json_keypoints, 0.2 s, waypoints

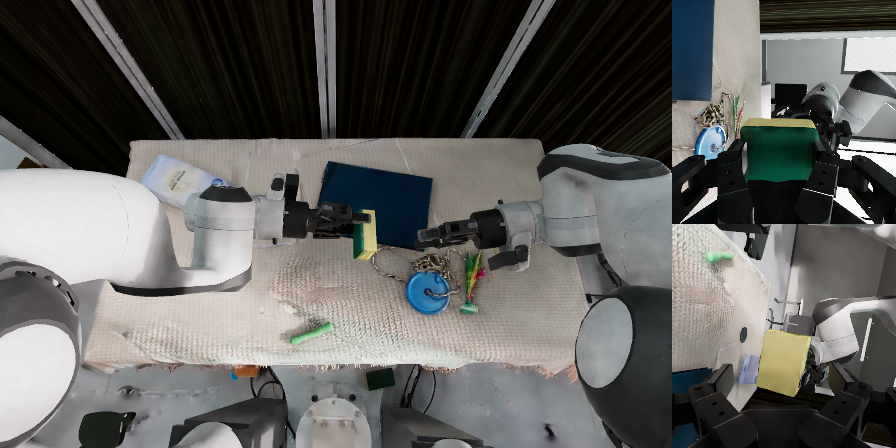R 438 -148 205, -17 97 -17, -17 14 98, 85. L 468 -28 193, 6 -98 -18, 3 -18 98, 50. Camera 185 6 879, 38 2 -93, 6 -100 1
{"right": {"points": [458.6, -264.4, 224.9, 446.8, -155.3, 153.4, 428.9, -140.6, 255.8]}, "left": {"points": [461.1, 90.1, 214.4, 469.1, -34.0, 227.7, 467.3, -21.5, 158.4]}}

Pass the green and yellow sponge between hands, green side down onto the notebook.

{"right": {"points": [460.5, -254.4, 214.8, 450.3, -139.3, 153.1, 441.5, -132.0, 257.4]}, "left": {"points": [472.1, 80.2, 208.0, 478.8, -40.5, 210.9, 478.4, -37.4, 180.5]}}
